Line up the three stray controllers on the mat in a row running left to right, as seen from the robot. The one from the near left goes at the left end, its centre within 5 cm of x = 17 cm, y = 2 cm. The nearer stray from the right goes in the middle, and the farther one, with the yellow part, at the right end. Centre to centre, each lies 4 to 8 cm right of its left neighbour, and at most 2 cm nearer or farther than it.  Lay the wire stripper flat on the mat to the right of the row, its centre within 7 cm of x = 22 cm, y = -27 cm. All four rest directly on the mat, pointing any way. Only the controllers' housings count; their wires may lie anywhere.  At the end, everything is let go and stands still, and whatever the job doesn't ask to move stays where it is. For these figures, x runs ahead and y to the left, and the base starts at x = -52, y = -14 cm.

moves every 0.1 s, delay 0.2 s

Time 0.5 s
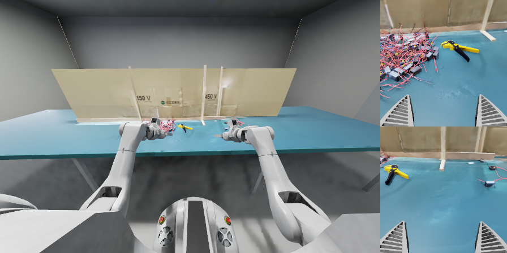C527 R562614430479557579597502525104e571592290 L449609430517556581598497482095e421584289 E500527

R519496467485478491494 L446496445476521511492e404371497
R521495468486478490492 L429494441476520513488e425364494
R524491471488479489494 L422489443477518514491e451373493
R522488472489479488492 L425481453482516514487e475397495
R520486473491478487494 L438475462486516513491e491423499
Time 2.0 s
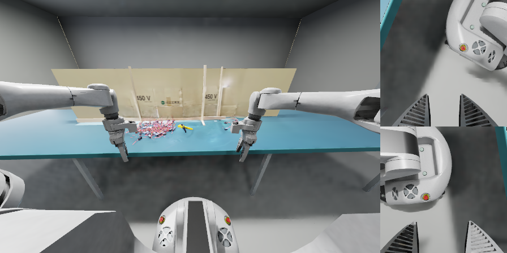C527 R574617375494600498510503599075e618532303 L405613365500600496543496410047e391503293 E500527

R502496497501496497500e500487500 L498495498500503502500
R500497501e500491500 L501498500
R498496503
hold
hold
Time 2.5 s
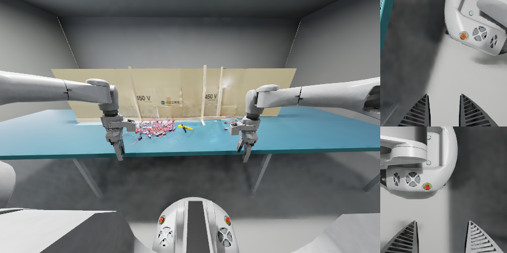C527 R575614372501600499500501600075e619525304 L403608364493600497535500406047e392497291 E500527

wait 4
B505498504
B509497507
B514496509
B518494511
B521494512
B522493512
B522493511
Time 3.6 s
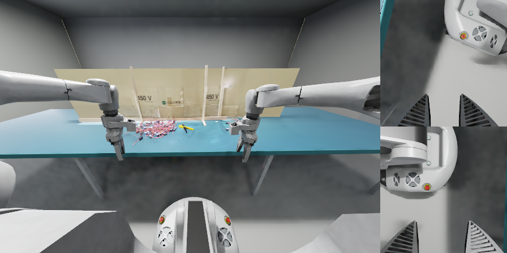C527 R574614374501600499499501600075e619525305 L403608365493600497535500406047e393496292 E500527

B522493511
B522493511
B522493511
B522493511
B522492511
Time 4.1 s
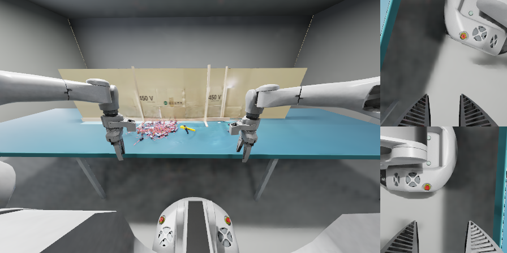C526 R574609372501600499502501600075e617519302 L402602367493600497533500406047e391491294 E500527

B522492511
B522492512
B522493512
B522493512
B522493511
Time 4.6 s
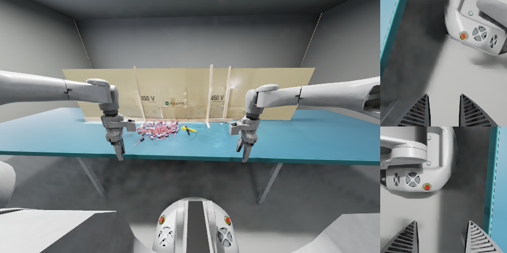C526 R575610376501600499500501600075e620520307 L403603367493600497535500406047e393492294 E500527

B521493511
B521492511
B521492511
B522492511
B522493512
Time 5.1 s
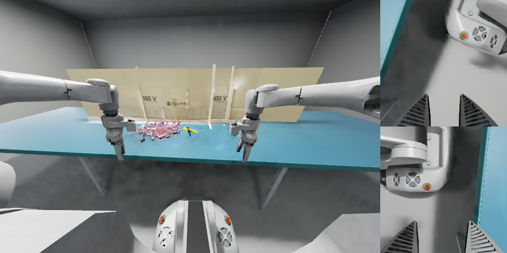C527 R572606373501600499501501600075e616516304 L401600367493600497534500406047e389488294 E500527

B522493512
B522493512
B522493511
B522492511
B522492511
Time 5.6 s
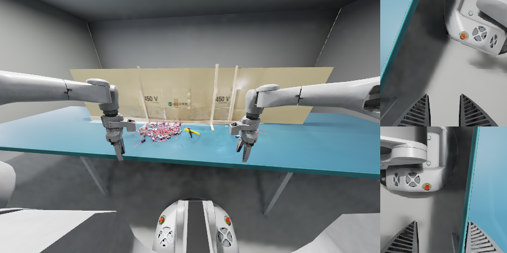C527 R576613373501600499501501600075e619523304 L404606367493600497534500406047e393495294 E500527

B522492511
B522492511
B521493511
B521493511
B521493511
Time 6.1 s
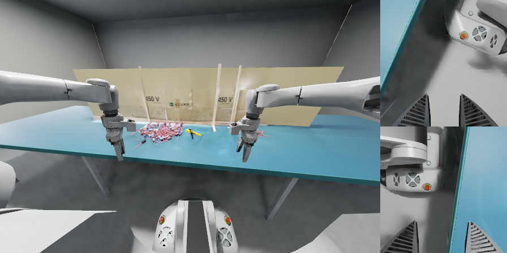C527 R574611373501600499501501600075e618521304 L402605367493600497534500406047e391493294 E500527

B521492511
B522492512
B522492512
B522492512
B522492511
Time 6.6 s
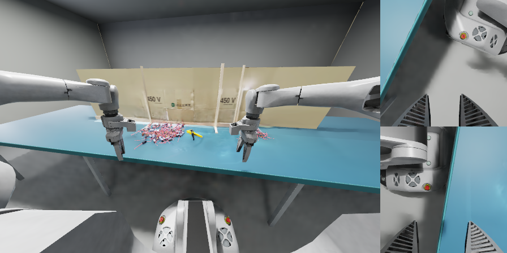C526 R573609378501600499500501600075e618519309 L402602371493600497535500406047e391491298 E500527

B522492511
B522493511
B522493511
B521493511
B521492511
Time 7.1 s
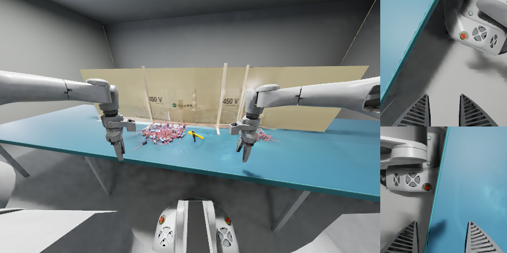C526 R575611374501600499500501600075e619521305 L403605366493600497535500406047e393493293 E500527

B521492511
B521492511
B522492511
B522492512
B522492512
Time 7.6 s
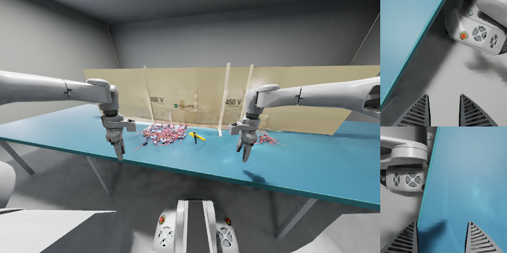C527 R573613369501600499500501600075e617523300 L401606361493600497535500406047e391495288 E500527

B522492512
B521492511
B521492511
B521493511
B521493511
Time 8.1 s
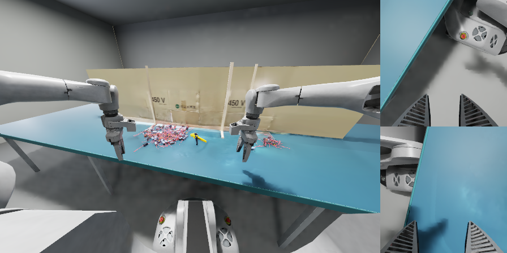C526 R574610374501600499501501600075e618520305 L402603368493600497534500406047e391492295 E500527

B522493511
B522492511
B522492512
B522492511
B521493511
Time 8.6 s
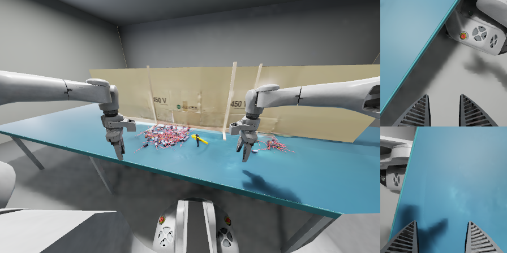C527 R575610373501600499500501600075e620521304 L404604365493600497535500406047e393492292 E500527

B521493511
B521493511
B521493512
B522493511
B522493511
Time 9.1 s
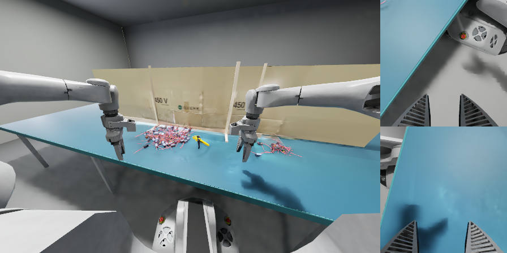C526 R575611373501600499500501600075e619522304 L403605365493600497535500406047e393493292 E500527

B522493511
B522493511
B522494512
B522494511
B522494512
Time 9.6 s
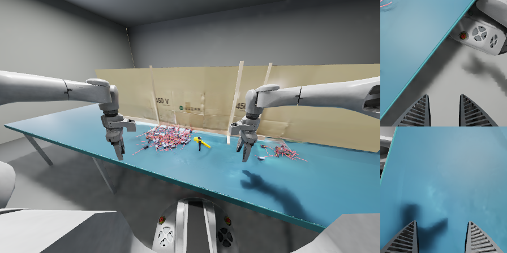C526 R572612374501600499500501600075e616522305 L400605367493600497534500406047e390494294 E500527

B522494511
B522494511
B522495511
B522495511
B522495511
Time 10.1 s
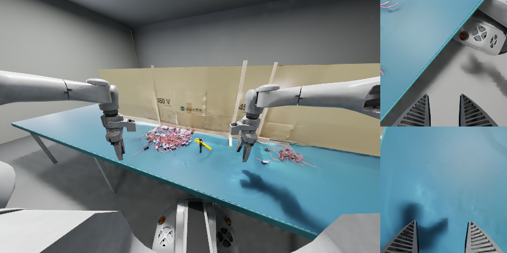C527 R573610372501600499500501600075e617520302 L402603364493600497534500406047e391492291 E500527

B522495511
B523495512
B523495512
B523495512
B523494511
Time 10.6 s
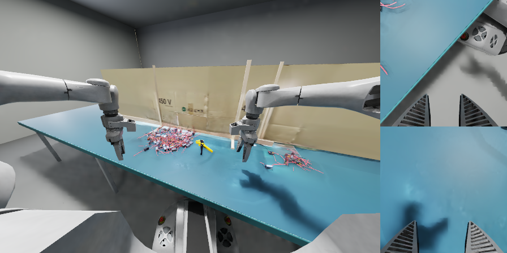C527 R574612374501600499500501600075e619523305 L403606366493600497535500406047e392494293 E500527

B522494511
B522494511
B522494511
B522495511
B522495511
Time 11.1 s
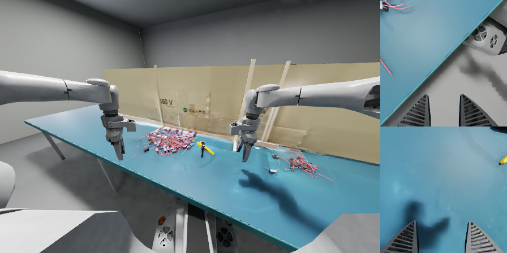C526 R574608375501600499500501600075e618518306 L403602368493600497535500406047e392490295 E500527

B522495511
B522495511
B523495512
B523494512
B523494512
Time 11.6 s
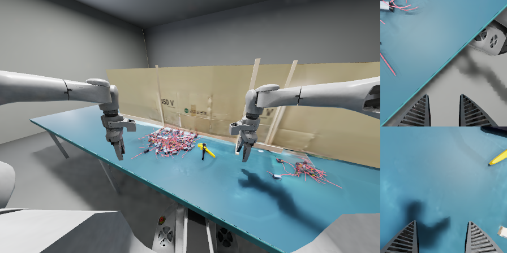C526 R576610373501600499500501600075e620520303 L404604366493600497534500406047e393492293 E500527

B523494511
B522494511
B522495511
B522495511
B522495511
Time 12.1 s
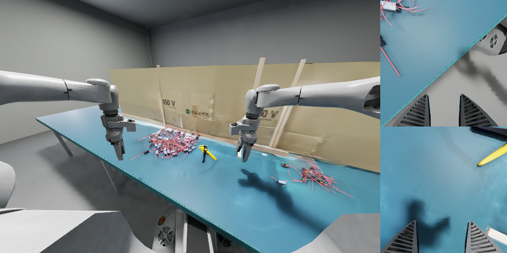C526 R575610372501600499500501600075e619520302 L404604365493600497534500406047e393492292 E500527

B518496508
B513497505
B508498502
B505499501
hold
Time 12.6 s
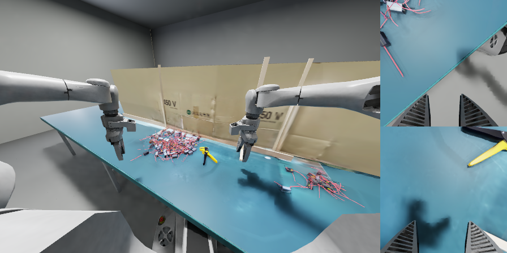C527 R574606369501600499501501600075e617517299 L402600363493600497534500406047e391488290 E500527

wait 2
L501500506501498498500
L502500512502497495500
L503501526505492489500
L503502537507487484500e501504504
L501514546510483481500e500512507
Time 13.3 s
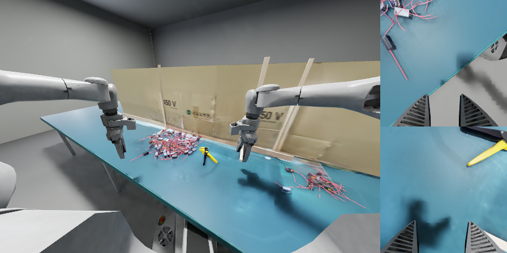C527 R574606369501600499501501600075e617517299 L403599367499600500537500407047e391489291 E500527

L502520557514482480500
L501539554514482480500
L500554549514481481500
L498557537511485485500
L497554526509488489500
